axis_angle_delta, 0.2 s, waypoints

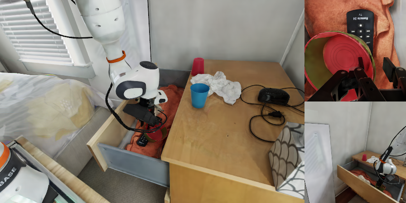R 483 -56 -138, -3 17 -99, -5 98 17, 38. Camera 59 -421 423, 65 47 -59, 53 -85 -9

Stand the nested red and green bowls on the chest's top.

position: 0.5 -0.3 -0.3; rotation: -0.43 -0.56 -0.70 2.1; gripper: 0.0
